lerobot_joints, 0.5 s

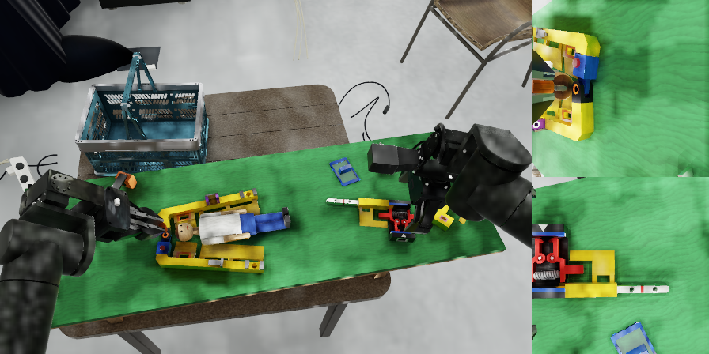R joints -48 -50 59 -91 6 48 74, 494 -305 206, 4 17 -99, 97 -24 0, 106. L joints -33 25 -20 -72 161 -14 88, 535 190 213, 4 -63 -77, 100 6 1, 13. Camera 143 37 937, 54 -9 -84, -17 -99 0
{"right_j1.pos": -47.8, "right_j2.pos": -50.0, "right_j3.pos": 58.9, "right_j4.pos": -91.3, "right_j5.pos": 6.4, "right_j6.pos": 47.9, "right_j7.pos": 74.0, "right_grip.pos": 100, "left_j1.pos": -33.1, "left_j2.pos": 24.8, "left_j3.pos": -20.2, "left_j4.pos": -72.1, "left_j5.pos": 161.3, "left_j6.pos": -14.3, "left_j7.pos": 88.1, "left_grip.pos": 12}

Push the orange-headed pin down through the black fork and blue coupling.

{"right_j1.pos": -47.8, "right_j2.pos": -50.0, "right_j3.pos": 58.9, "right_j4.pos": -91.3, "right_j5.pos": 6.4, "right_j6.pos": 47.9, "right_j7.pos": 74.0, "right_grip.pos": 100, "left_j1.pos": -33.9, "left_j2.pos": 25.8, "left_j3.pos": -22.2, "left_j4.pos": -70.5, "left_j5.pos": 163.4, "left_j6.pos": -14.8, "left_j7.pos": 86.2, "left_grip.pos": 0}
